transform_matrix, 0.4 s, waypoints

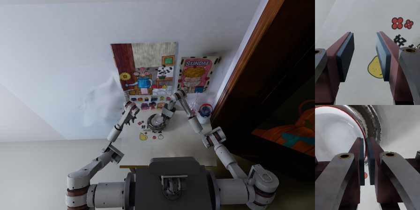R 539 -12 122, 6 16 -99, -46 -87 -17, 4. L 512 240 143, 12 7 -99, 58 -82 1, 25. Camera -84 49 1287, 55 -1 -84, -3 -100 -1
right matrix: 0.885 -0.461 0.063 0.539 -0.465 -0.871 0.160 -0.012 -0.019 -0.171 -0.985 0.122; gripper: 0.004
left matrix: 0.809 0.576 0.119 0.512 0.572 -0.817 0.071 0.240 0.139 0.011 -0.990 0.143; gripper: 0.025

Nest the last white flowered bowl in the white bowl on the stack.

right matrix: 0.865 -0.494 0.087 0.542 -0.502 -0.856 0.122 0.016 0.014 -0.149 -0.989 0.124; gripper: 0.000
left matrix: 0.808 0.576 0.120 0.512 0.572 -0.817 0.071 0.240 0.138 0.011 -0.990 0.143; gripper: 0.027
